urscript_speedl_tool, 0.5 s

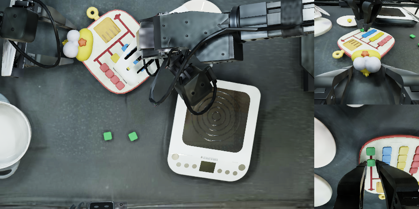R 78 852 98, -4 100 0, -75 -3 -66, 13. L -60 866 105, 88 46 -14, -13 -5 -99, 50. Camera 884, 11 99 0, 99 -11 0

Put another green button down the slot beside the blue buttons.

speedl(in_tool([0.011, 0.000, 0.002, 0.00, 0.00, 0.00]), a=5) # right
rq_move(255) # right
speedl(in_tool([0.000, 0.000, 0.000, 0.00, 0.00, 0.00]), a=5) # left
rq_move(197) # left
